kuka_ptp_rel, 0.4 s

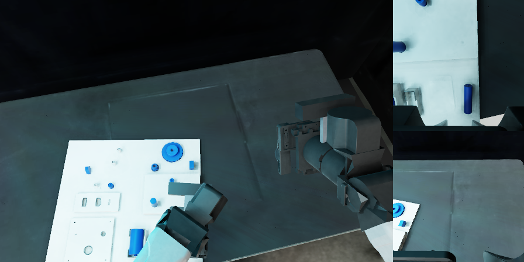R joints -1 73 70 -41 -1 0, 335 -253 218, 72 0 -69, -1 -100 -1, 73. L joints -48 103 73 -52 -6 -32, 209 10 57, 17 -4 -98, -27 -96 -1, 36. Camera 145 9 794, 44 -11 -89, -22 -98 1

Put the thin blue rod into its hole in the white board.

L: PTP_REL {A1 -0.63, A2 1.34, A3 -0.81, A4 1.99, A5 -0.15, A6 -0.88}
L: GRIP(35.2)
